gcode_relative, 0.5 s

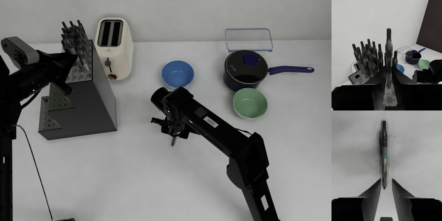R 332 -27 33, -2 -2 -100, -29 -96 2, 21. L 394 230 404, 75 -62 -23, -64 -77 1, 9. Camera 0 0 902, 44 1 -90, 0 -100 -1

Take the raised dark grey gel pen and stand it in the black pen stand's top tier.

T1 G91 G1 X-1.0 Y0.2 Z-17.7 A0.0 B0.0 C0.0 S18.6
T2 G91 G1 X1.7 Y0.0 Z-3.1 A0.1 B-0.2 C0.1 S0.0
